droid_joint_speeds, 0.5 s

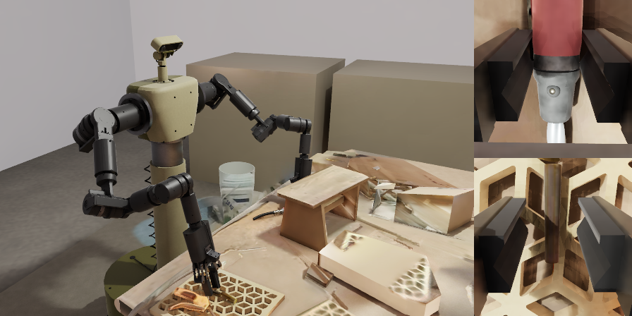R joints -53 59 91 -82 29 105 -7, 617 -500 38, 26 0 -97, 2 -100 1, 29. L joints -140 -87 139 -67 -47 86 86, 617 185 28, 8 -29 -95, -76 60 -24, 27. Torso joints 93. Base. Camera 1262 -1454 876, -47 81 -34, 86 50 0

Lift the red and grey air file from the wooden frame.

[0.13, 0.00, -0.01, -0.08, 0.03, 0.20, -0.01, 0.61, -0.01, 0.01, 0.00, -0.10, -0.01, 0.07, -0.06, 1.00, 0.000, 0.000, 0.000, 0.000]
